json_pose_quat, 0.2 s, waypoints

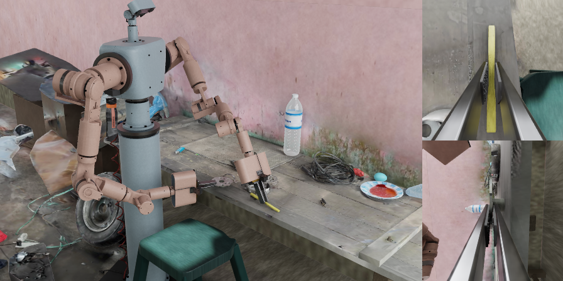R 332 30 25, 72 69 -1, -1 0 -100, 4. L 574 -44 24, 42 -26 -87, -52 -86 0, 10. Camera 940 -1679 884, -32 88 -34, 94 34 0
{"right": {"position": [0.332, 0.030, 0.025], "rotation": [0.649, -0.650, 0.283, -0.275], "gripper": 0.004}, "left": {"position": [0.574, -0.044, 0.024], "rotation": [0.069, 0.931, -0.260, 0.246], "gripper": 0.010}}

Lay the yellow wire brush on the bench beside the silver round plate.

{"right": {"rotation": [0.650, -0.650, 0.283, -0.275], "gripper": 0.000}, "left": {"position": [0.575, -0.043, 0.019], "rotation": [0.067, 0.931, -0.261, 0.247], "gripper": 0.004}}
